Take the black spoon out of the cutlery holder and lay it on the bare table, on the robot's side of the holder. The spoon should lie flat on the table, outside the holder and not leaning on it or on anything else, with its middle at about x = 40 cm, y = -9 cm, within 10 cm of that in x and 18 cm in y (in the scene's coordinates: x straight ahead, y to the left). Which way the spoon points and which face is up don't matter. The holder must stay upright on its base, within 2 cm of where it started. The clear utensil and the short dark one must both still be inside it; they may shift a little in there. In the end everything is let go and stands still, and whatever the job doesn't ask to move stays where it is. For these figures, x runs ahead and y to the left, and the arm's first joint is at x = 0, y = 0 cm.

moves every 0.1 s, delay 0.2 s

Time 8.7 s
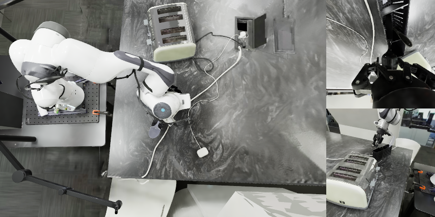C580 R518783316524589540425491566065e399674324

R499500501500500500460
R499500501500500500460
R499500501500500500460
hold
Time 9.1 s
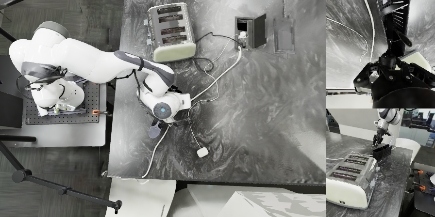C580 R518783316524589540425491566058e399674324

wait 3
R499492501
R499485502
R499464504
R498445505
R496429507
R494421508
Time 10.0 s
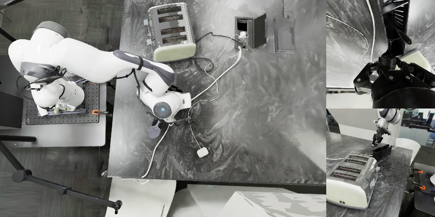C580 R519779316525588539425492565058e398673324

R492428508500500503490
R491438506500501504490
R491459503500501504490
R492475502499501505490
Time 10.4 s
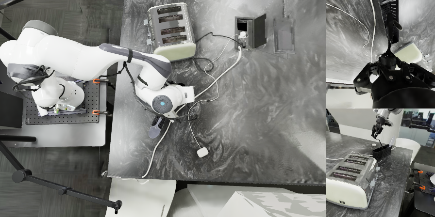C580 R520760318527588540424493565058e391670322

R492489500499501505490
R492496499499501505490
R492499499499501505490
R493499499499501505490
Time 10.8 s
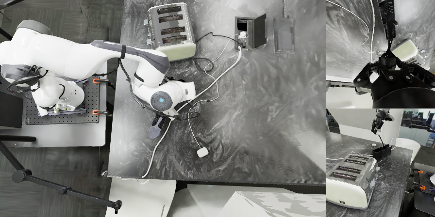C580 R520749320527587541424493565058e388668321

R493499499499501505490
R493499498499501504490
R495498498499501503490
R496498498
R498498499
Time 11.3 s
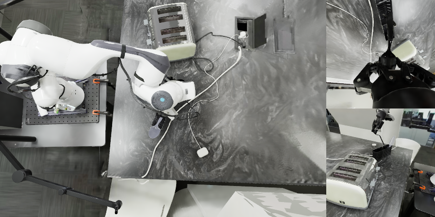C580 R519749320525588541424492565058e388668321

hold
hold
hold
hold
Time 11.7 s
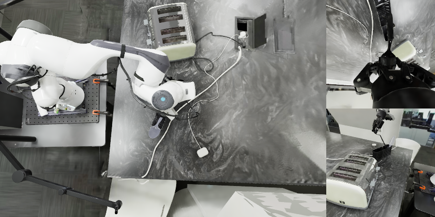C580 R518749319524589540425491565058e388668321

R491502500497500502490
R483505500495500504490
R469508500491500506490
R457511502489499508490
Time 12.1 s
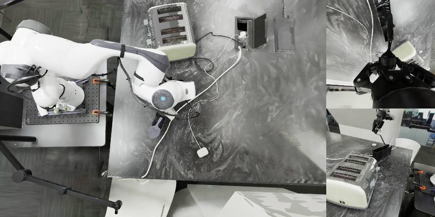C580 R517749319523590538425491566058e387668321

R454511503490499508490
R450513504490499508490
R448514504489499508490
R448516504489499508490
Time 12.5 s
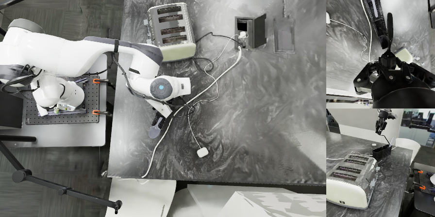C580 R508752318514595527425493566058e382666321

R448520506489499508490
R449523506488499508490
R450525506488499508490
R453530506488499508490
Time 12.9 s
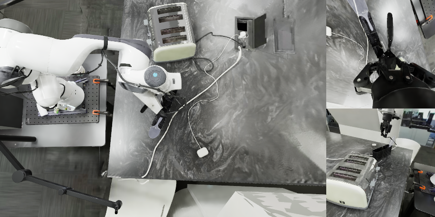C580 R495756317505599514426494567058e374665319

R456533506489499508490
R458536505489499508490
R469526505493499506490
R473529504493499505490
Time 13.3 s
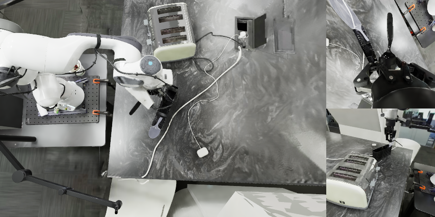C580 R482765317495600500426496567058e370664319

R475532504493499505490
R474539503491499505490
R481532505494498504490
R487537505494498503490
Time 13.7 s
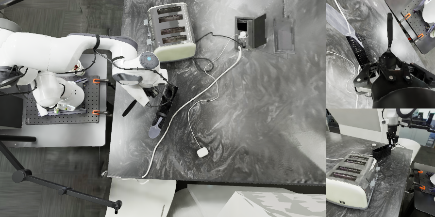C580 R474773317488599492426496567058e370664319

R491542504494498502490
R492549503494499503490
R495541504495499502490
R497543504496499502490
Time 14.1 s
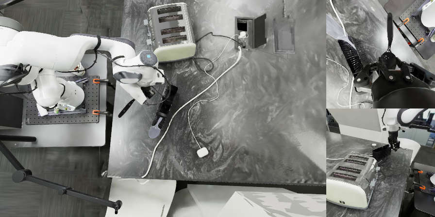C580 R468782317482597484426497567058e372664321

R499545504496499501490
R498551504495498502490
R499541504497498501490
R499541505497499501490
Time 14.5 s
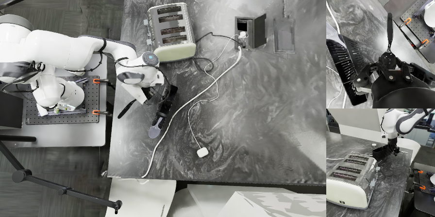C580 R466793316479596479426498567058e379666323

R500537504497499501490
R499535504
R499532504498499501490
R500529504
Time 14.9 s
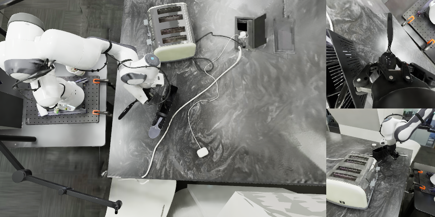C580 R465804316476594475425499567058e386668327

R501523504
R502519504499499500490
R502517504
R502516505
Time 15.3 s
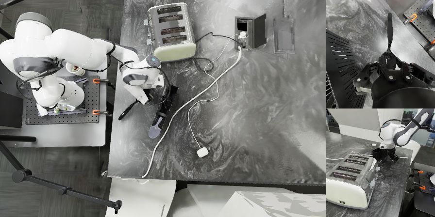C580 R464810316475593473425499567058e391670328

R503516505
R503516505500499499490
R503515504
R503513505
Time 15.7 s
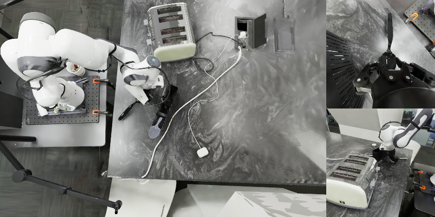C580 R464813316474592472425499567058e393671329

R504510505
R504508505
R504507505
R504506504
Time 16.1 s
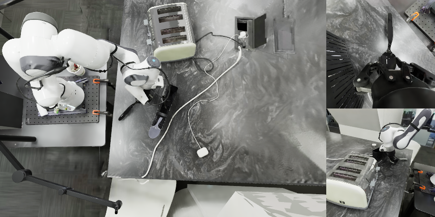C580 R464815316474592471425499567058e394672330

R504506504
R503506504
R502505502
R501503500
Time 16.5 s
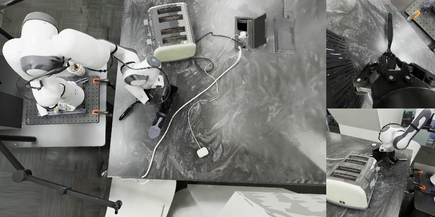C580 R464816317475592471425500566058e395672330

hold
hold
hold
hold
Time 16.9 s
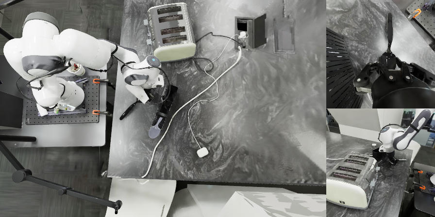C580 R465817318475593471425500566058e395672330

hold
hold
hold
R499500501500499501525
R499499501500499501525
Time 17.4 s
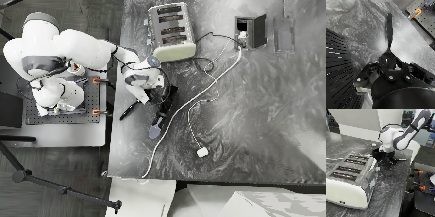C580 R465817317475593472425500566058e395672330

R500496501500499501525
R501492501500499501518
R503480503500500500509
R504468504
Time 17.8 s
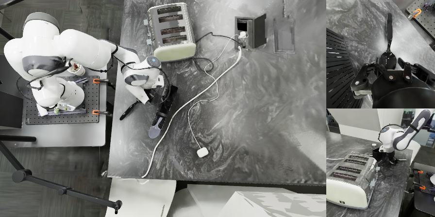C580 R465817318475593472425500566078e395672330

R503452506
R503438508
R501439509
R499446508
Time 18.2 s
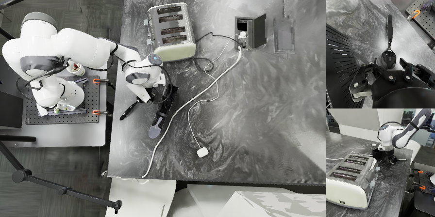C580 R467813318476593471425501566083e394672330

R495463506
R493478504
R492488502500498503500
R492492502500498503500
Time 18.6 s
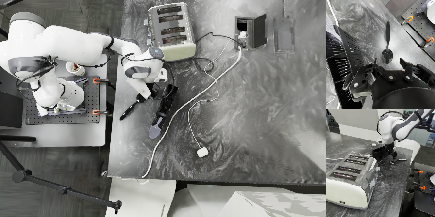C580 R469798320476593472426502567083e387668328

R493492502500498503500
R493492502
R495493502
R497493501
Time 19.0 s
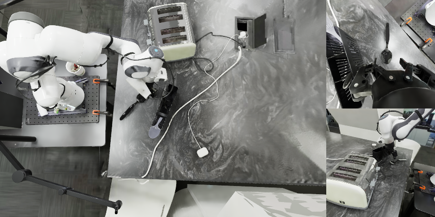C580 R468798320475593471425501566083e386668328

R498495500
R499497499
hold
hold
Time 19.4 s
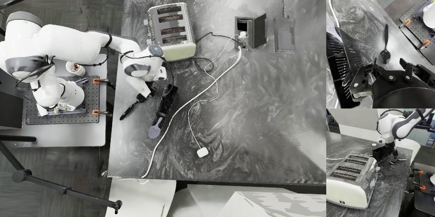C580 R468796321474592471424500565083e385668327

R500502500
R499502500
R499502501
R499502501
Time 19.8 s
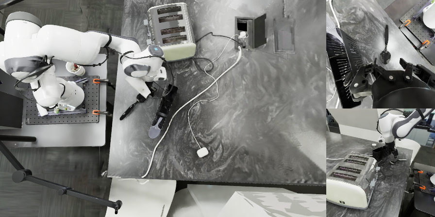C580 R468795320475592471424500565083e385667327

R499502501
R499502500
R499502500
R500502500
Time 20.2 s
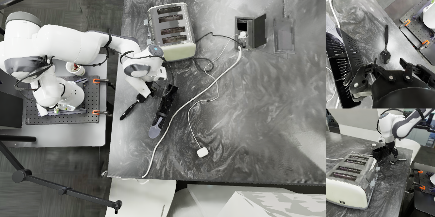C580 R468795321475592471424500565083e385667327

hold
hold
hold
hold
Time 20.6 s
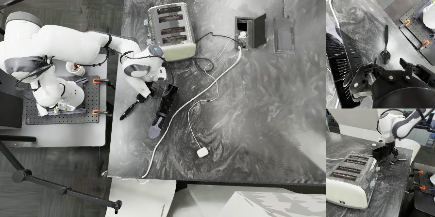C580 R467796320474592471424500565083e385667327

hold
hold
hold
hold
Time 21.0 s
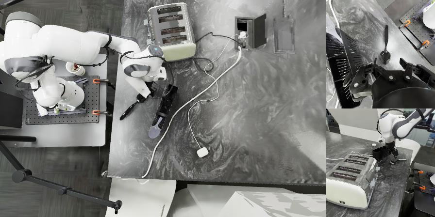C580 R467796320474592471424499565083e385667327

done
